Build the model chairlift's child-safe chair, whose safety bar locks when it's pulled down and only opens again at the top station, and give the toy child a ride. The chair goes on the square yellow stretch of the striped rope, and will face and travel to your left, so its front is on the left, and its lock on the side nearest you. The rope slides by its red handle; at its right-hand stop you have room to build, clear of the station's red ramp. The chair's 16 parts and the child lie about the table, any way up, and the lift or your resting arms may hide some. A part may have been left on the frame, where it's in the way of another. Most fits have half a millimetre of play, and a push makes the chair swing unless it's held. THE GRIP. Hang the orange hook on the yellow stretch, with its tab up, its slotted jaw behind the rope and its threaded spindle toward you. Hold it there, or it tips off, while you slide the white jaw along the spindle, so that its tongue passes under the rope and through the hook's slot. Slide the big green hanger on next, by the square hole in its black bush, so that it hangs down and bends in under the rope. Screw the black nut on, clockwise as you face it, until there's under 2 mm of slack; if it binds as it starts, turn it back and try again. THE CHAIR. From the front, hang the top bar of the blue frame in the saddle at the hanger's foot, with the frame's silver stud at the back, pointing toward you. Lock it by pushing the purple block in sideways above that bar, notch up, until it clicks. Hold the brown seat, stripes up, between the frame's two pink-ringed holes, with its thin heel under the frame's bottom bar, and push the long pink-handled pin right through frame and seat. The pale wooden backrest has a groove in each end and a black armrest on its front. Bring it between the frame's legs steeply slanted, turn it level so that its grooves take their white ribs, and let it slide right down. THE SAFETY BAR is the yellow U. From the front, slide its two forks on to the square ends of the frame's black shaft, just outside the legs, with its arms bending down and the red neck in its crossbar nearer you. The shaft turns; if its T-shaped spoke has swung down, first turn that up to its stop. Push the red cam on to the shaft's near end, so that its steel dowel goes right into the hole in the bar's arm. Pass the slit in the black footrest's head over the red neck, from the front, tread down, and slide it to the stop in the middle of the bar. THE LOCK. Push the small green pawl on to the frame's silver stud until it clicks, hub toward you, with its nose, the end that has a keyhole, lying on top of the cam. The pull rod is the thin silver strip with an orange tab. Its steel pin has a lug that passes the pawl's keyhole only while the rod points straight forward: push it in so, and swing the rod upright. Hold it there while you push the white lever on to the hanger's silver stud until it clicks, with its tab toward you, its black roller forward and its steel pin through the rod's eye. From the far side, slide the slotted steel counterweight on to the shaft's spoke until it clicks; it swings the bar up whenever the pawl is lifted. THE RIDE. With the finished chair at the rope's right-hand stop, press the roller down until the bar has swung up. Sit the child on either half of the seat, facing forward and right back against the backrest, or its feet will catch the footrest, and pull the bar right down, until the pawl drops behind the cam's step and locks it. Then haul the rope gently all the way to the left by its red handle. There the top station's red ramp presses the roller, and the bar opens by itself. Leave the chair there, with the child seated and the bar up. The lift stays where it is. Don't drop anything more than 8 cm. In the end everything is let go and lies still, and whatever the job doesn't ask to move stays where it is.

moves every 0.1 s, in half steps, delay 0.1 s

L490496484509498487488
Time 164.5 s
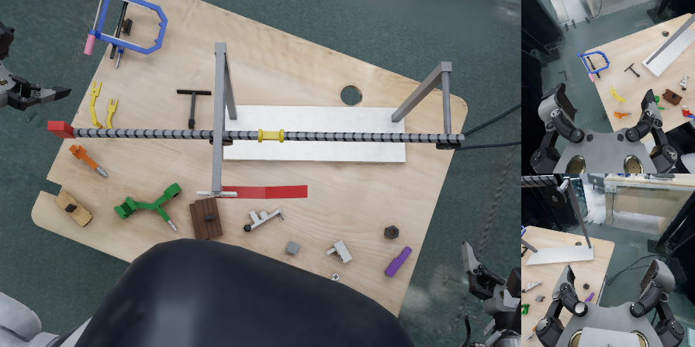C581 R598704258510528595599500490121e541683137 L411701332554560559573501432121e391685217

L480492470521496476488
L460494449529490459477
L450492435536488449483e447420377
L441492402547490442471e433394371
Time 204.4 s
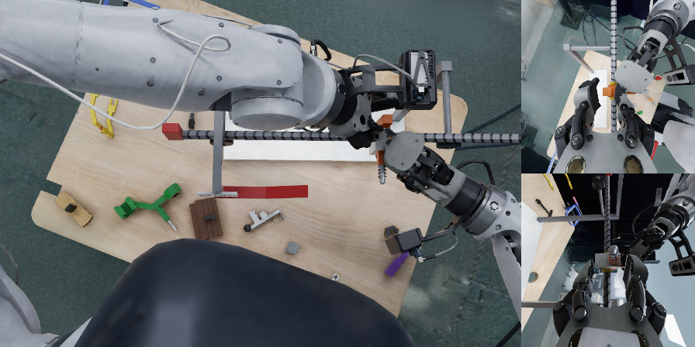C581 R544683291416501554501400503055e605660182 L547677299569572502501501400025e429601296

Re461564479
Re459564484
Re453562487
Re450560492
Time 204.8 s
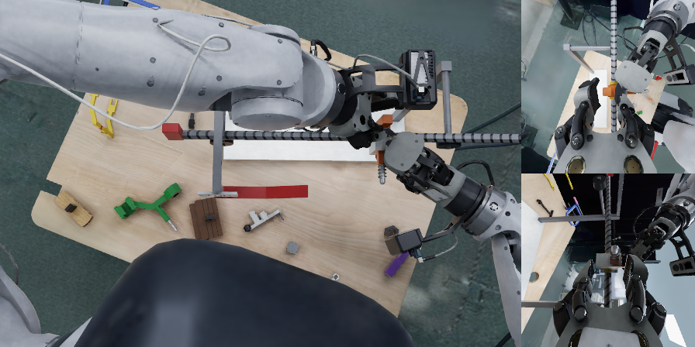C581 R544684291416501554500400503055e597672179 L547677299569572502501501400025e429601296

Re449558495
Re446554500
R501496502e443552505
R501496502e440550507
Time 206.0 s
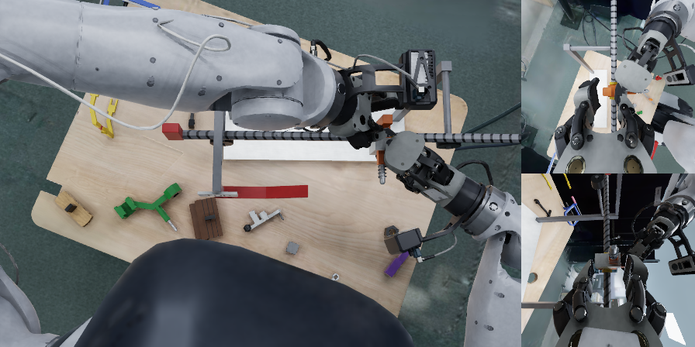C581 R544683291416500554502400503055e572693181 L547677299569572502501501400025e429601296

hold
R519502487
R537502474
R544504464491510519500
R541508458481518536500e495494425
R520518458471526553500e464502408 L484484500
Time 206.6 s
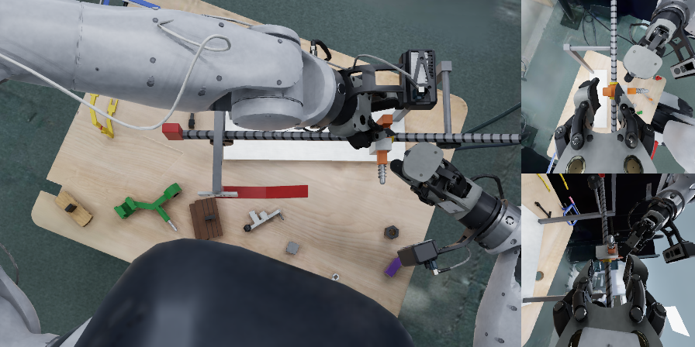C581 R552683285420491560517402508055e569693174 L547677299569572502501501400025e427600295

R503526458466528561500 L467468500
R491528459464528567496 L440458501498498501500
R492530463462526568500 L423456499
R493530467458520567492 L397456500494496500500
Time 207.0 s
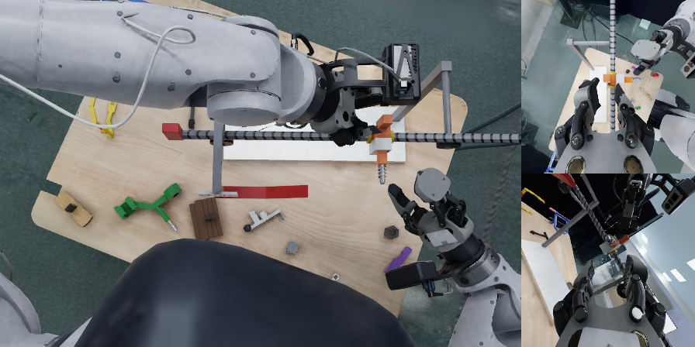C581 R553688278441478578560424524052e555694159 L536670299569572501501500400025e416598293

R494528470456514567494 L378458501491494498500
R497522472456510567494 L371462503489492499500
R497520474453508566500 L368462502489492499500
R498518476453506566500e437482473 L370462501489494497500
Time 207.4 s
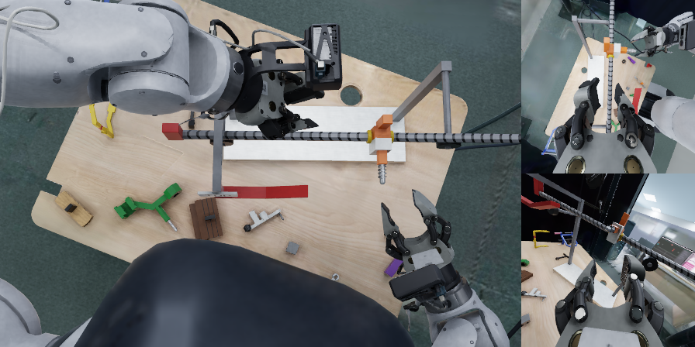C581 R552695273457484589588473538044e538692151 L511662299569573498505493400025e391600283

R500514475455504566500e482474455 L371462503489494497500
R493522473451498567500 L371466503489492497500
R488524470448496569500 L370468501491492496500
R490522470445496574494e581448421 L375500498489492490506
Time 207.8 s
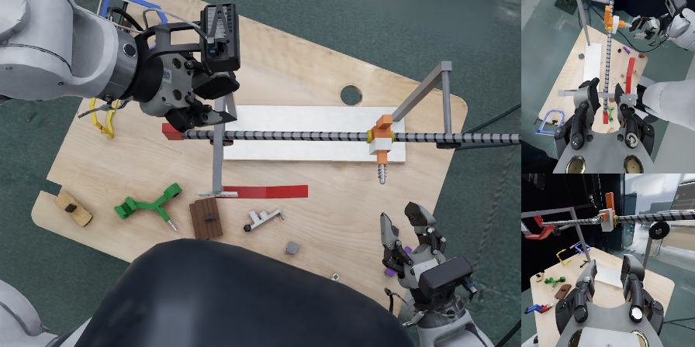C581 R553698269466493594591522535044e535688144 L484656298569572495508486401025e370613266

R487526466442494579494e607440418 L381530494490490486506
R478532464438490580494e604440433 L383558494491486488506
R476532465441490575500e585450455 L387568495491484488500
R479526468448490569500 L404590490492480494500
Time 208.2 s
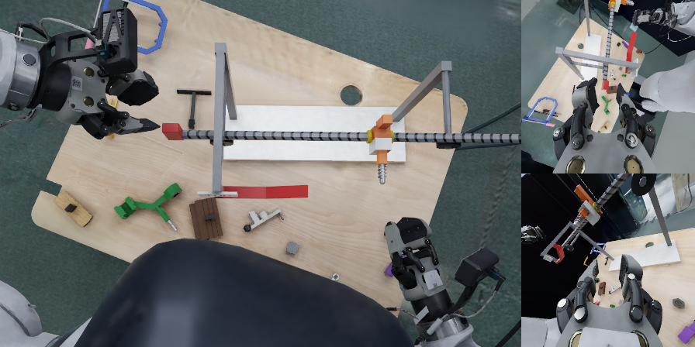C581 R553702264464509593562577517037e548680134 L460665297576565496513480403032e359634243

R487524473451494565500 L420608488496478499500
R491522475452496562495 L449622478497480505500
R491522475455496564495 L469630475498478509500
R492524477455496564500 L486632469499480513505
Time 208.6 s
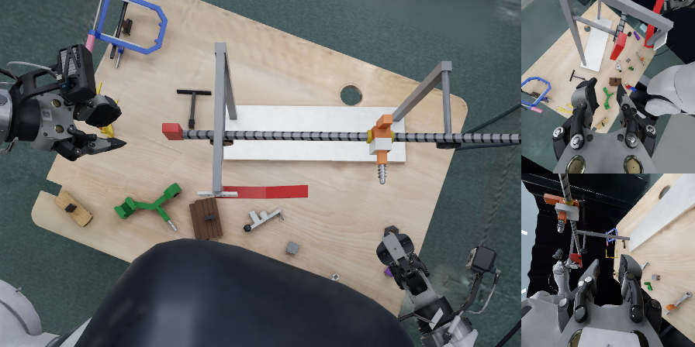C581 R550707258453520586518598487033e557675131 L448688296573568509529481406033e361648223

R492528477455496564500 L496634468499480513505
R487528481455498566500 L505632465499480513500
R483534484455500566500 L510632466500480515500e541556444
R476534486452500562500 L516630467500482516500e547560450
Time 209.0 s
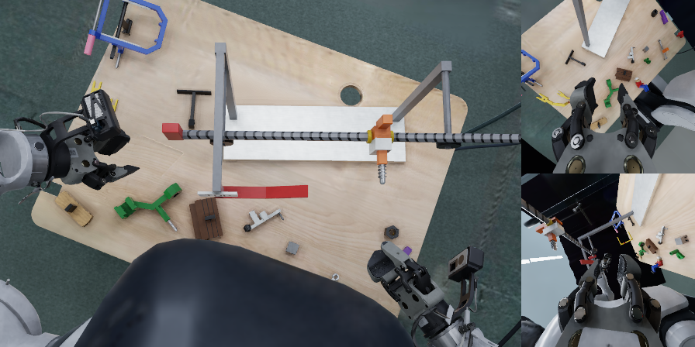C581 R547713254442522578472585455032e560676133 L446716291561576520544488411037e366657211

R472534487451502558500 L520630468500482515500
R471526491457502549500 L519628468500482515500
R474522494461502541500 L517628469500482515500
R479514499473502532500 L516610473501484512500
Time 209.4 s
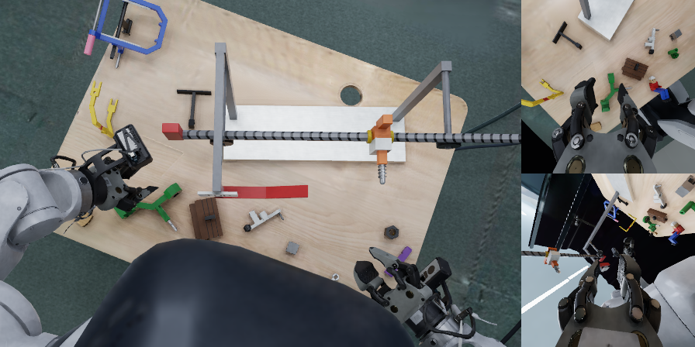C581 R542719251435525571446551433032e559678135 L448742287548582530557496418037e375666204

R484510500481502524500 L514594474501486510500
R492506500489500513500e521494503 L509570481500490508500
Re534486497 L509554485500494506500
R497502497 L504528493
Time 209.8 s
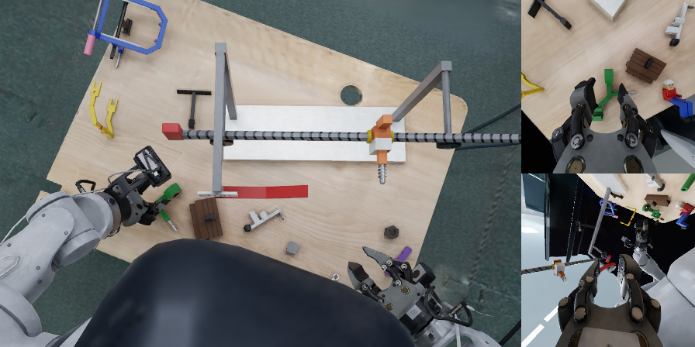C581 R540720252433523570440539430032e560680136 L450757283540585534563501422037e381671201

R495502497 L503510495
hold
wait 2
L507516504498500499500
L517532510
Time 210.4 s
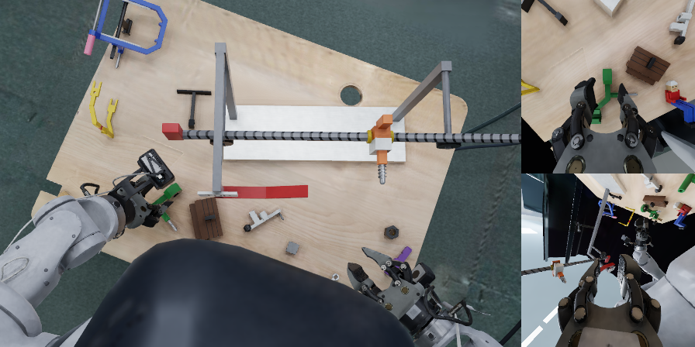C581 R540721251433524570441539429032e562679136 L450759283540585533563501422037e383673202

L520536513499500496500
L520532513
L515530510
L515526509
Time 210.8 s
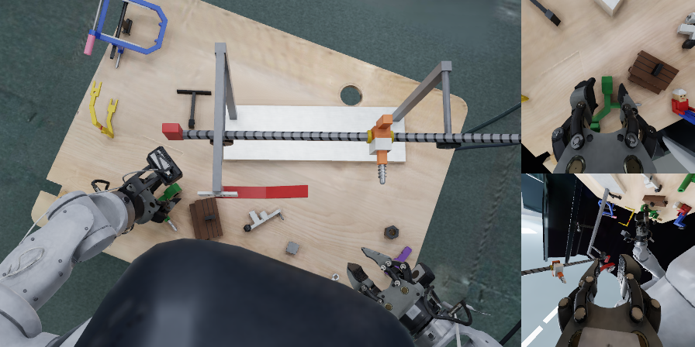C581 R540721251432524570441538429032e562679136 L454766285542585533563499422037e385677205

L509514504500500500462
L504504501500500500462
L500500500500500500475
L500500500500500500479
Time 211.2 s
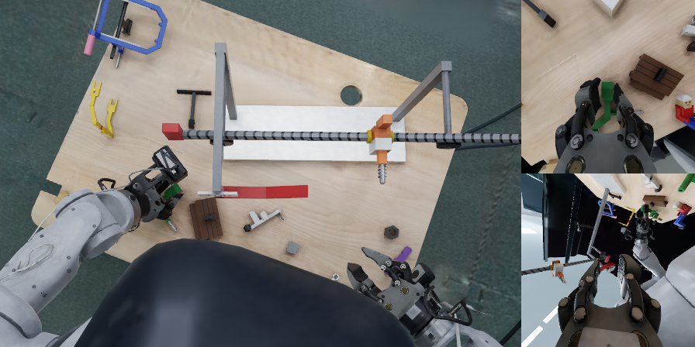C581 R540721251432524570441538429032e562679136 L455767286542585533563499422021e387679206

L500500500498500501479
L500500500498500501479
L500490500
L500482500
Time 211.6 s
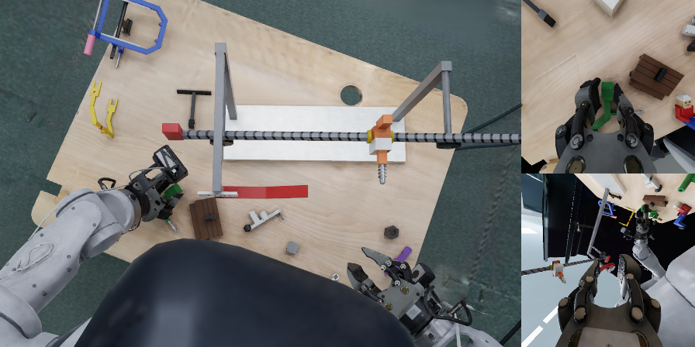C581 R540721251432524570441539429032e562679136 L455767286541585532563499422021e387679206

L500462500
L498448501
L499464502
L499488502
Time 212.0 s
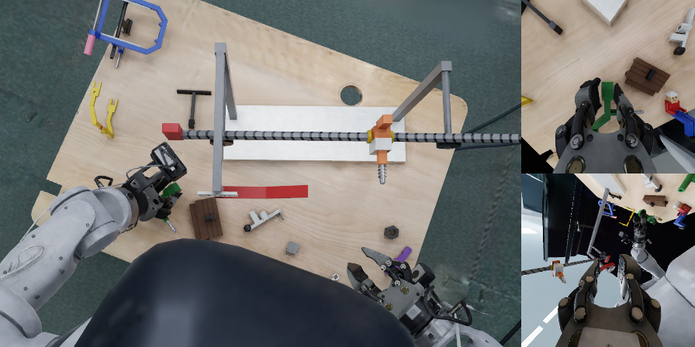C581 R540721251432524570441539429032e562679136 L456759286542585532563499422021e385677205

L496500499
hold
hold
hold
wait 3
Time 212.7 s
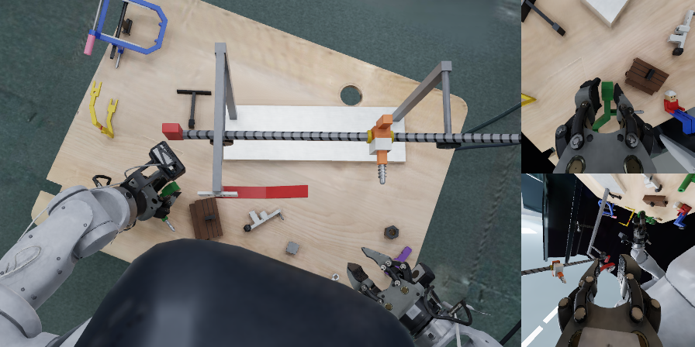C581 R540721251432524570441539429032e562679136 L455760286541585532563499422021e385677205

hold
L523490492498500492490
L543482484495502487490
L572472475489502480490
L591464468485502475490
L611456465486502469490
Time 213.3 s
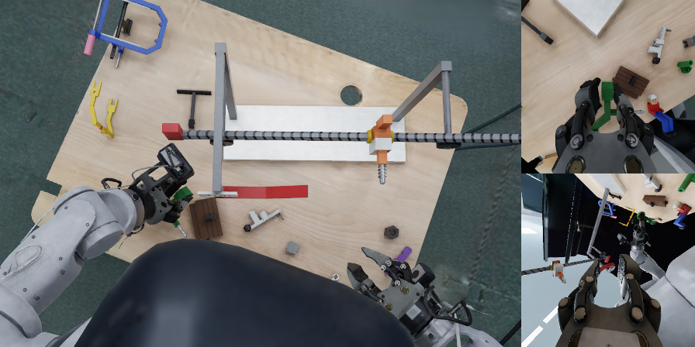C581 R540721251432524570441539429032e562679136 L467755281552581526562485423021e388679204

L616454461483502465490
L622452460482504463490
L621450464483504465490
L621450466481504466490
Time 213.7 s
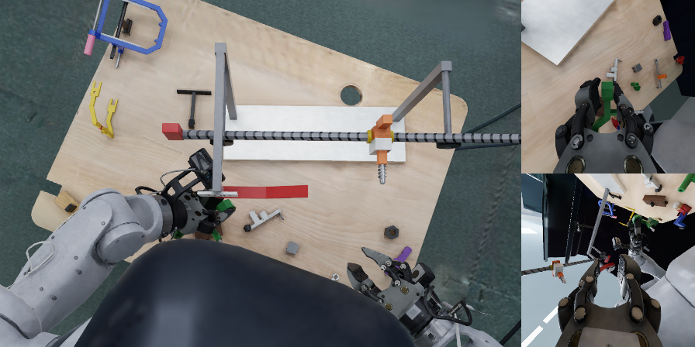C581 R540721251432524570441539429032e562679136 L490745273571569515554461425021e396684204

L622450470480504464490
L624450478480502462490
L622450485480502462490e575530511
L620448500479504460490
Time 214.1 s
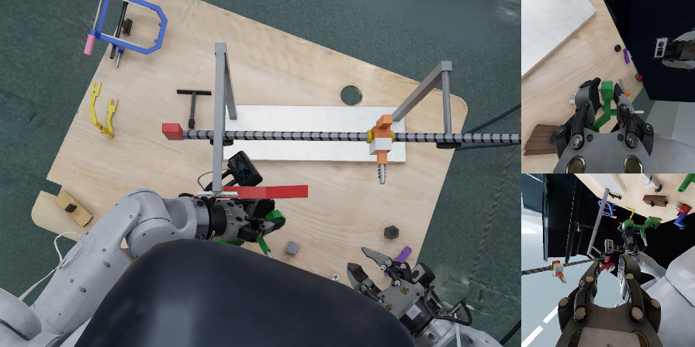C581 R540721251432524570441539429032e562679136 L514735268587549505539438432021e408689206

L617448511479504460490
L598456518483502467490
L585462515484502471490
L563472512488502478490
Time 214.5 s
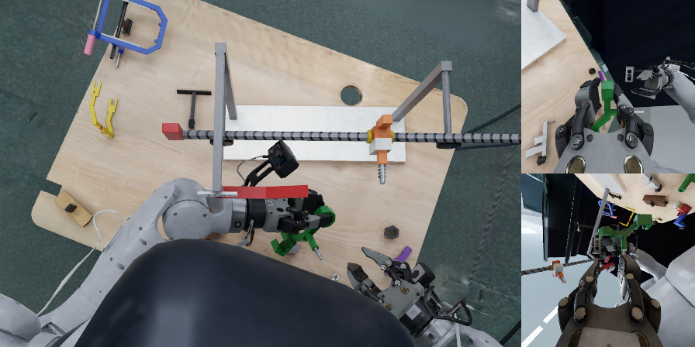C581 R540721251432524570441539429032e562679136 L534726271596527499521422441021e421694212

L548478510492502484490
L526488506496502491490
L513496501
L503500497
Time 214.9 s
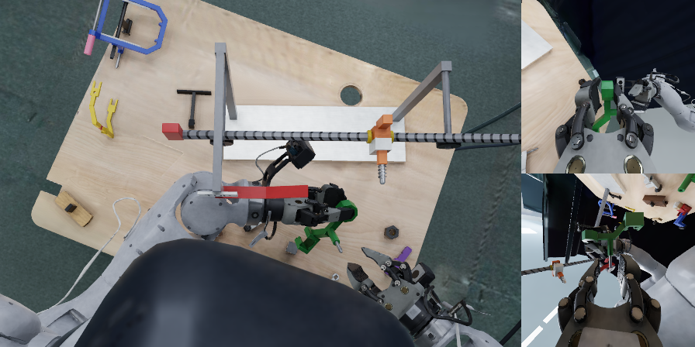C581 R540721251432524570441539429032e562679136 L540724272598520497515419444021e426695215

L503498497
L503498497
L503498497
L503498497
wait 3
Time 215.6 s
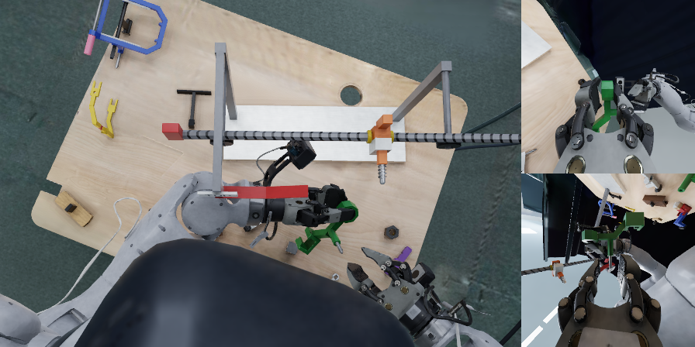C581 R540721251432524570441539429032e561679137 L540723272598520497514419444021e426695215

hold
R488506511
R477510523499502498500
R472512528
R474508527e510508514
R483504521501502502500e521500511
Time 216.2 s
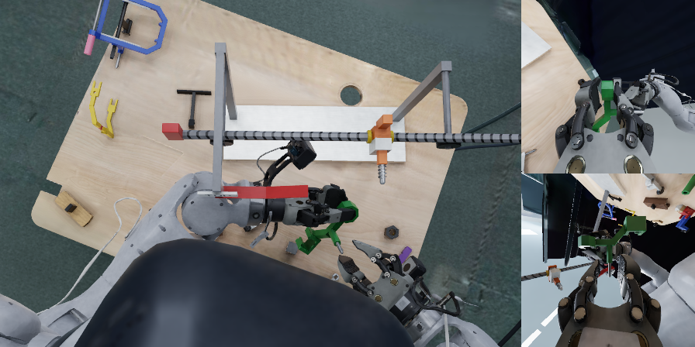C581 R535722256434524571440539430032e561681139 L540723272598520497514419444021e426695215

R487508512
R488508509
R488506511
R492504510
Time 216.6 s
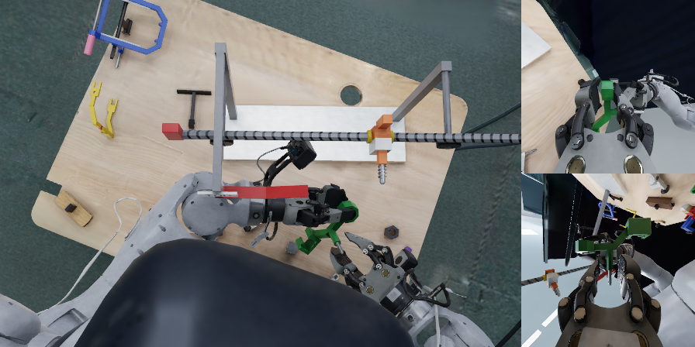C581 R533724258433525570440538430032e563682141 L540723272598520497514419444021e426695215

R492504510e518498506
R492504510e520496507
R489506507
R493504506
